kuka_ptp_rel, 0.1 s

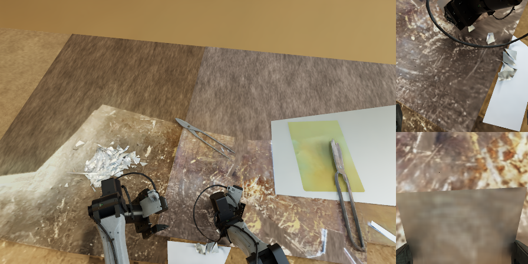R joints 32 96 44 -2 29 34, 362 -71 31, 69 -14 -71, -21 -98 0, 73. L joints 27 72 76 -93 45 89, 214 175 236, 32 -63 -71, -88 -47 1, 94. Camera -7 16 1099, 54 8 -84, 15 -99 0

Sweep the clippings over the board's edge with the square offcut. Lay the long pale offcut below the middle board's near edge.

R: PTP_REL {A1 1.28, A2 -1.14, A3 -1.00, A4 -0.82, A5 0.67, A6 1.27}
R: GRIP(54.5)
L: GRIP(95.3)
